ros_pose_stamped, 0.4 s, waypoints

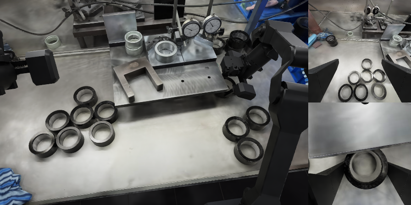R 429 -314 27, 3 41 -91, 99 -10 -1, 71. L 351 238 290, 78 3 -62, 4 -100 1, 86. Camera 10 -11 628, 54 -6 -84, -12 -99 -1
right_pose: {position: {x: 0.4287, y: -0.3144, z: 0.0267}, orientation: {x: -0.727, y: -0.654, z: -0.150, w: 0.144}}
right_gripper: {position: 0.0711}
left_pose: {position: {x: 0.3514, y: 0.2384, z: 0.2895}, orientation: {x: -0.900, y: -0.021, z: -0.436, w: 0.004}}
left_gripper: {position: 0.0860}

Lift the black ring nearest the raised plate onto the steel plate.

right_pose: {position: {x: 0.3973, y: -0.3328, z: 0.0508}, orientation: {x: -0.760, y: -0.616, z: -0.158, w: 0.132}}
right_gripper: {position: 0.0592}
